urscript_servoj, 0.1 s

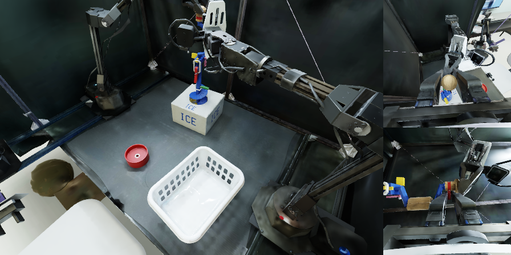R joints -12 -7 6 -96 28 7, 203 17 462, 63 78 5, -2 -5 100, 7. L joints 43 11 -45 -50 81 44, 193 16 487, -24 -86 -44, -96 27 1, 27. Camera -345 -354 654, 54 42 -73, 62 -79 0
servoj([-0.2113, -0.1256, 0.1133, -1.6741, 0.4826, 0.1202]) # right
rq_move(226) # right
servoj([0.7462, 0.1965, -0.7812, -0.8751, 1.4065, 0.7669]) # left
rq_move(141) # left

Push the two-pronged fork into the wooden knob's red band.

servoj([-0.1474, -0.1092, 0.1021, -1.6619, 0.4973, 0.1010]) # right
rq_move(255) # right
servoj([0.7186, 0.2099, -0.7823, -0.8742, 1.3714, 0.7609]) # left
rq_move(255) # left
